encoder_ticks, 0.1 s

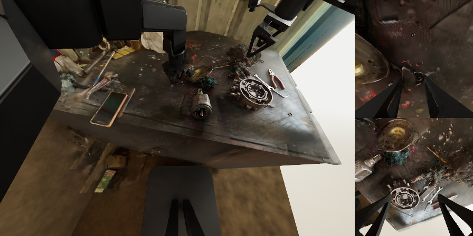R joints -93 49 84 -84 -93 14 89, 618 -258 168, 12 14 -98, 76 -65 0, 99. L joints 94 -4 -110 55 18 -76 -2, 637 34 14, -1 -1 -100, -67 74 0, 44. Torso joints 40. Base. Camera 219 26 352, 50 0 -86, 0 -100 0
994,2602,2998,1096,989,2206,3055,99,3119,1999,797,2679,2252,1181,2020,44,40,0,0,2048

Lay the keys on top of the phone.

994,2602,2998,1096,989,2206,3055,99,3119,1999,797,2679,2249,1181,2016,0,40,0,0,2048
